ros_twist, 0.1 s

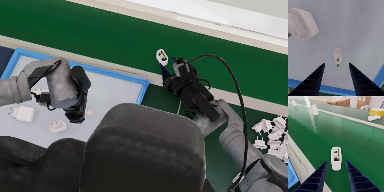R 488 3 41, 66 67 -34, 71 -70 0, 46. L 244 232 56, -1 0 -100, 98 19 -1, 58. Camera 34 -34 1167, 27 7 -96, 26 -97 0

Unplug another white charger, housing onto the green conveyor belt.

right_twist: {linear: {x: -0.199, y: 0.001, z: 0.116}, angular: {x: -0.03, y: -0.06, z: 0.30}}
right_gripper: {position: 0.046}
left_twist: {linear: {x: -0.028, y: 0.022, z: 0.186}, angular: {x: -0.02, y: -0.06, z: 0.45}}
left_gripper: {position: 0.058}
